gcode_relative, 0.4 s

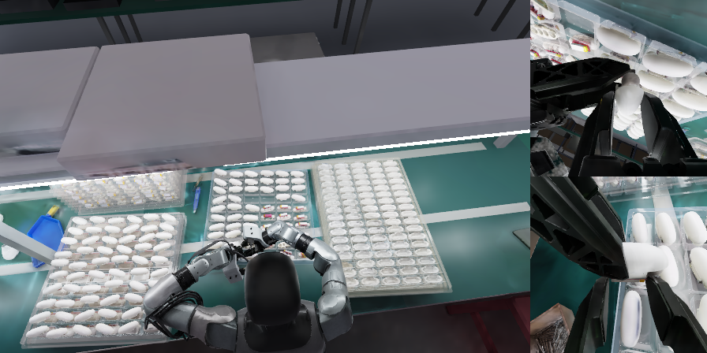R 275 96 92, -16 82 -54, 97 5 -22, 32. L 270 114 114, 44 -26 -86, -10 94 -33, 22. Camera -89 20 1079, 57 -3 -82, -9 -100 -3

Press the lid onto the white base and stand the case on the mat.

T1 G91 G1 X-0.2 Y0.1 Z0.4 A-0.4 B0.5 C0.2 S43.5
T2 G91 G1 X-0.4 Y-0.1 Z-0.1 A0.0 B0.0 C-0.1 S15.5
